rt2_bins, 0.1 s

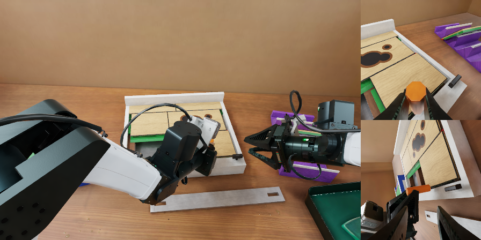R 382 -171 130, 45 76 -47, -18 -44 -88, 38. L 402 -67 99, 75 -52 -41, -55 -84 6, 18. Camera -19 8 590, 72 0 -69, 3 -100 3

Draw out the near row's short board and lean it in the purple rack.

0 128 131 127 132 130 114 150 128 129 132 126 127 128 250
